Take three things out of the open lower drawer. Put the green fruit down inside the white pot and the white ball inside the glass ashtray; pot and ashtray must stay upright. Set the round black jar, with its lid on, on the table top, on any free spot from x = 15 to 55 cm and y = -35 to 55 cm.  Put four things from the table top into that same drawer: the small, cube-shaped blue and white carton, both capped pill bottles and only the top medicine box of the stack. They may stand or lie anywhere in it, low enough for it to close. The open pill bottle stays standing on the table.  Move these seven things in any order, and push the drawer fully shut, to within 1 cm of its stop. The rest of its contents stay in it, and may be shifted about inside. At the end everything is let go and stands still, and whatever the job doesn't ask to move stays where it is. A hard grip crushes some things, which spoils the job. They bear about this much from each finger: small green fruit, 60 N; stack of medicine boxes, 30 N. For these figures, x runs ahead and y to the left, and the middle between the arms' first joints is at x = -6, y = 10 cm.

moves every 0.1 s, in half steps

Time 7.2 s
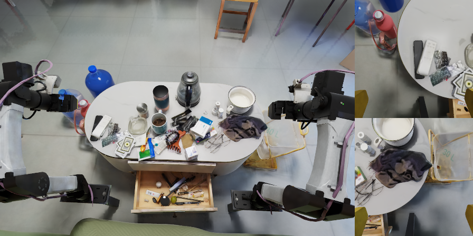C560 R598654339502588547600500496095 L384657351502588547600498498094

R480512504500504500494
R460526507498510500494
R439538509498514500500
R435536510502522500500
R439532509504528500500
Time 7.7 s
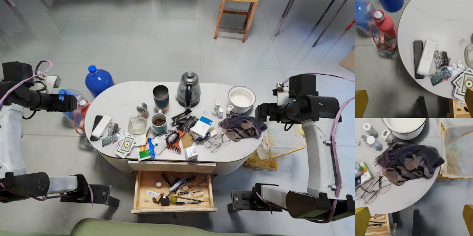C560 R586662341502590543600500496090 L384657351502588547600498498094

R443530513506532501500
R445532515506534501500
R445534515506536501500
R443536517504534500500
R443538519504534500500
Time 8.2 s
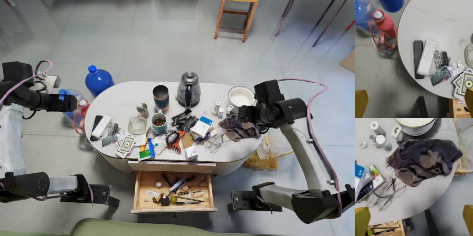C560 R572670342507590543599500484090 L384657351502588547600498498094

R442542521502534500500
R441544519502534500500
R441542517504534500500
R441544515504534498500
R441544515502532498500
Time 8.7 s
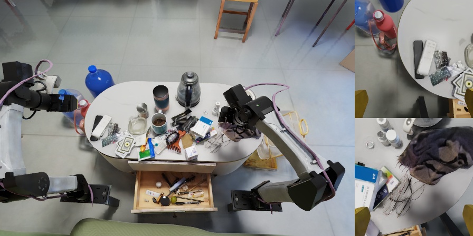C560 R557680345512591539596499471090 L384657351502588547600498498094

R441544515502532498500
R441542517504532500500
R437534517506530499500
R436530522508528501500
R436528526508528501500
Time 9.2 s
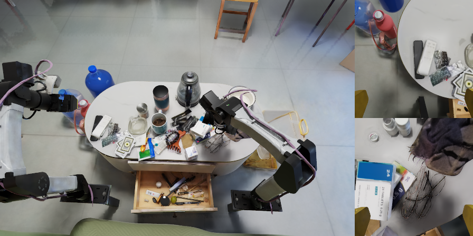C560 R543691347518592535591498459090 L384657351502588547600498498094

R440536527506526499500
R446538527506522499500
R464524521506516497500
R473520518508514497500
R476516520508510497500
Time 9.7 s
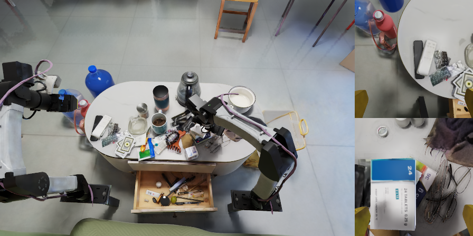C560 R534700350520592533587499451090 L384657351502588547600498498094

R476518522508508497500
R478520520506506496500
R483514517506506496500
R487508515506504496500
R489506515506504496500
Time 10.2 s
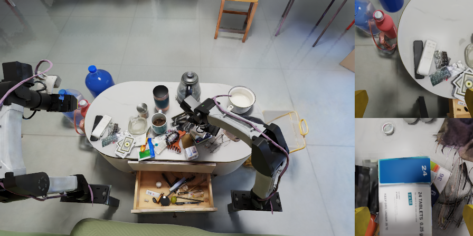C560 R530705353520592533586500448090 L384657351502588547600498498094

R491506513504502496500
R491506513504502496500
R491508511503502494500
R491504511503502494500
R495500508503502494500
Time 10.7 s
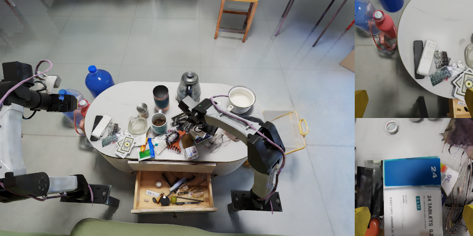C560 R528707354520592533585500448090 L384657351502588547600498498094

R498496504504502496500
R500494504504502496500
R502494502503502494500
R502494502503502494500
R502494500501502494500
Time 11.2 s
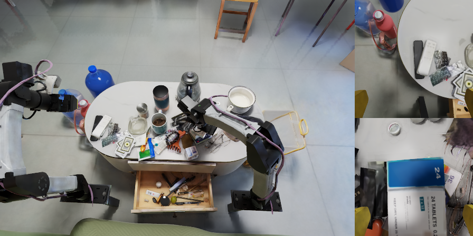C560 R527707355521591535585501448090 L384657351502588547600498498094

R504498500
R506500497
R506502497
hold
hold
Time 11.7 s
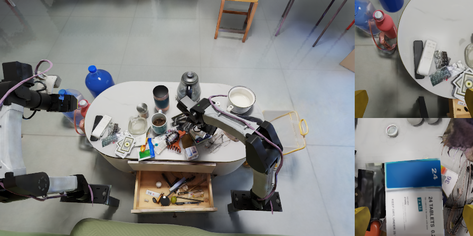C560 R528707355523591534585498447090 L384657351502588547600498498094

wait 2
R498508502502498502500
R496516504502496502500
R496524504
R500532502
R502528500
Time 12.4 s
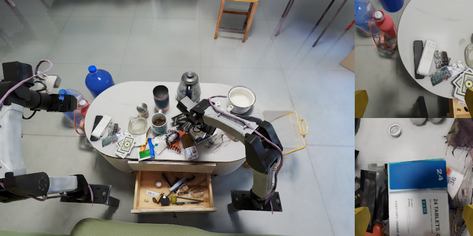C560 R527708356522591536585500447090 L384657351502588547600498498094

R502528500
R502526500
R504528498
R504530498
R504532498
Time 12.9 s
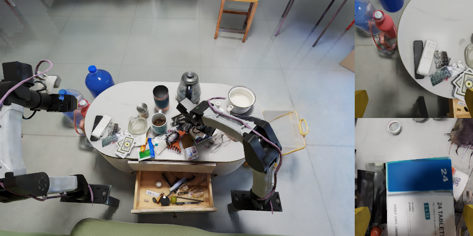C560 R527711356522591536585501447090 L384657351502588547600498498094

R504528498
R506522496
R506516496
R506512496
R506512496
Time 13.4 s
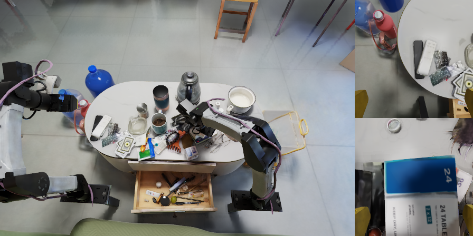C560 R527713356522591536585501447090 L384657351502588547600498498094

R506512496
R504508498
hold
hold
hold
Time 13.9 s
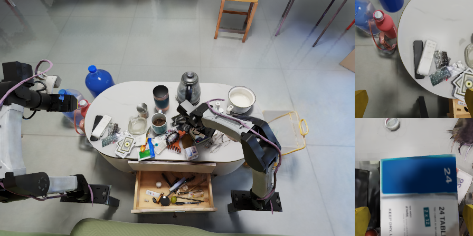C560 R527714356522591536586500448089 L384657351502588547600498498094

hold
hold
R502500500498500500495
R502500500500500500495
R502500498500500500495
R500500498500500500495
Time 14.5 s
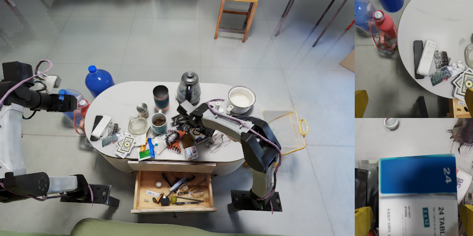C560 R528714356522591535586499449083 L384657351502588547600498498094

R500498500500500500495
R500498500500500500495
R498498500500500500495
R498498500500500500495
R500498500500500500495
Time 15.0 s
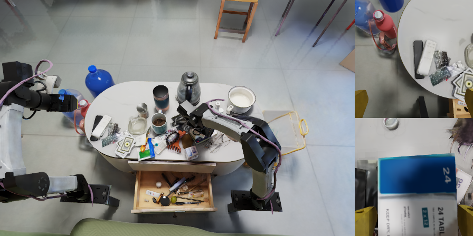C560 R528715355522591535586499449074 L384657351502588547600498498094

R500498502500500500495
R500498502500500500495
R498498500500500500495
R498498500500500500495
R498498500500500500495
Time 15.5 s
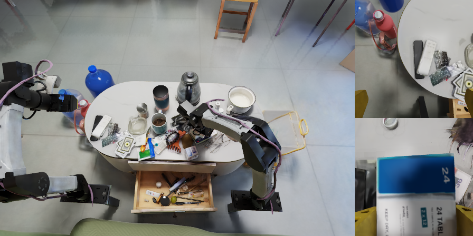C560 R528715355522591535586499449066 L384657351502588547600498498094

R498498502500500502495
R498498502500500502495
R498498502500500502495
R496498502500500502495
R496490500500500502507
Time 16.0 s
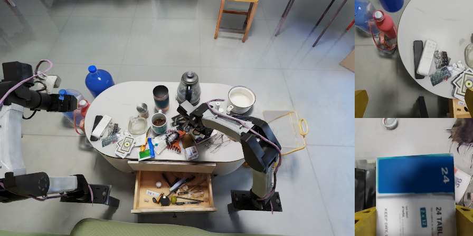C560 R528714355522591535586499449065 L384657351502588547600498498094

R496480500
R498474498
R499472494500498500500
R502464474500494500500
R500454458500488500500
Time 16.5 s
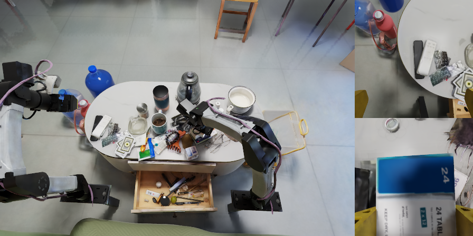C560 R527712355522591535586498449065 L384657351502588547600498498094

R496450434500482502500
R495454416500478502500
R496474404500476500500
R494492402498478498500
R492502404498478498500
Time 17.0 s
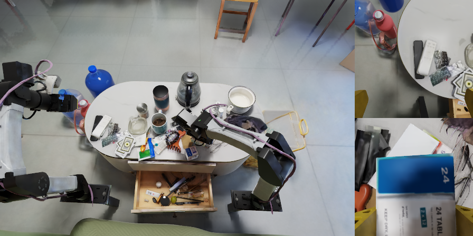C560 R525705339517591538593498463065 L384657351502588547600498498094

R490502408500480500500
R490500410500482502500
R491498412502482504500
R491498412503484506500
R493500412502484504500
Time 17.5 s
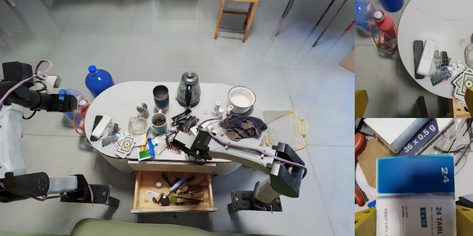C560 R522706321511591539598497480065 L384657351502588547600498498094

R493500414502486504500
R493502414502486504500
R499506414502486502500
R501508414502486502500
R503518419502488502500
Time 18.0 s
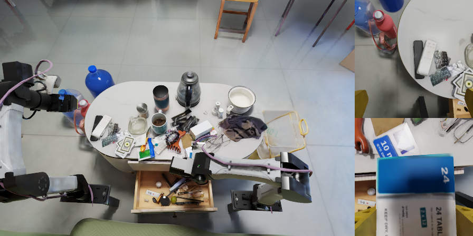C560 R517707303504591541600498495065 L384657351502588547600498498094

R504526423502490502500
R504544433502492502500
R501554442502494504500
R500570458502496504500
R499582470
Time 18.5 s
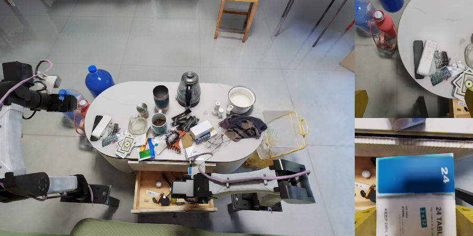C560 R517716291501591540600497505065 L384657351502588547600498498094

R501592484
R499594492503502506500
R498592496503502508500
R496590498503502508500
R494590499503502508500
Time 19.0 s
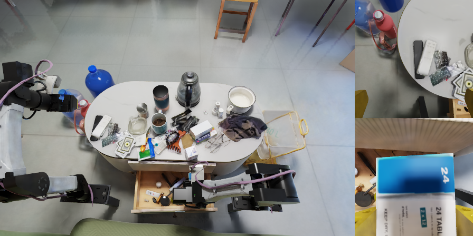C560 R519734289502591540600495505065 L384657351502588547600498498094

R494592501503502508500
R496592500503502510500
R496590500503502510500
R496590500503502510500
R496588500503502508500
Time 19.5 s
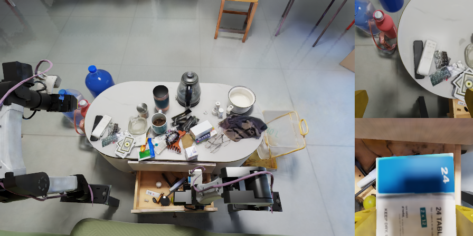C560 R519752289502591540600496505065 L384657351502588547600498498094

R498588500503502508500
R500588500503502508500
R500588500503502508500
R502588500503502508500
R498584500503502508500
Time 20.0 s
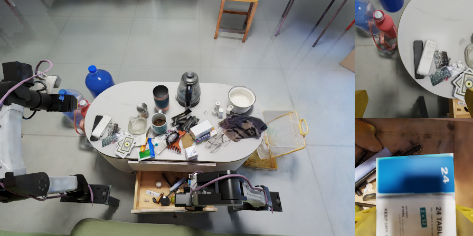C560 R520771289503591540600495505065 L384657351502588547600498498094

R494574501503502508500
R486554499503502510500
R488544499503502510500
R496538500503502508500
R502536500
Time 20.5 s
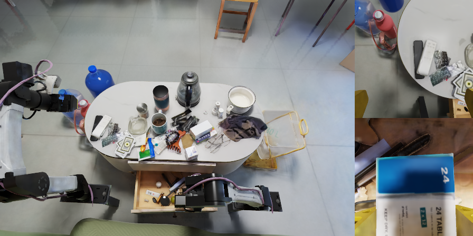C560 R518782289499591540600498505065 L384657351502588547600498498094

R508528499
R508522499
R508520499
R510520499
R512522499
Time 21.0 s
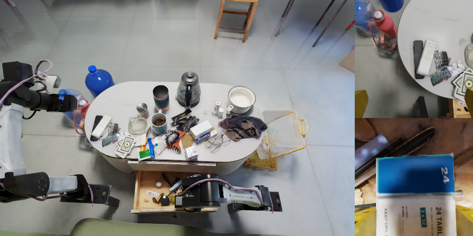C560 R517786289498591540600500505065 L384657351502588547600498498094

R514520499
R514520501
R514512501
R514508501
R514504501
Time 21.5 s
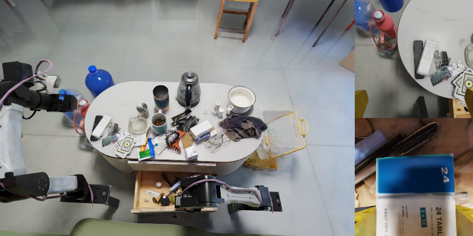C560 R517789289498591540600500505065 L384657351502588547600498498094

R514504501
R516504501
R516504501
R516502501
R514500501
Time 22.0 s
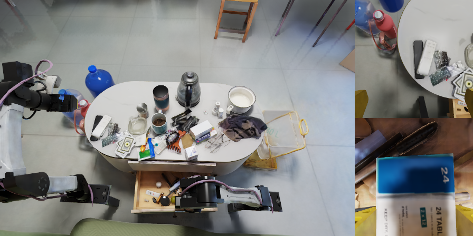C560 R518789289498591541600500505065 L384657351502588547600498498094

R514500501
R510500501
R506500499
hold
hold
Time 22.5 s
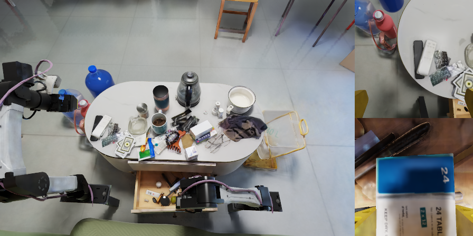C560 R519789289499591542600499504065 L384657351502588547600498498094

hold
hold
R500500500500500498518
R500500500500500498518
R498500500500500500511
hold
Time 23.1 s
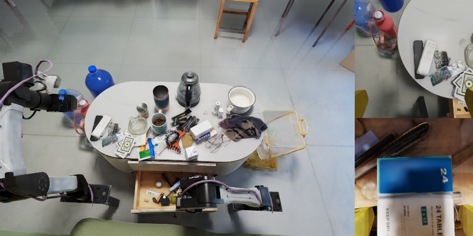C560 R519789289499591542600499504082 L384657351502588547600498498094

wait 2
R498492500
R498484500
R498474500
R496466498
R488458497496500502500
R480452496494500504500
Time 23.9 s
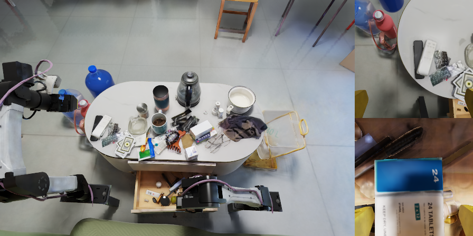C560 R520786289501591542600497504082 L384657351502588547600498498094

R465444487484500503500
R456436480474500502500
R437450471466500501500
R421468469462500499500
R417486467460498497500
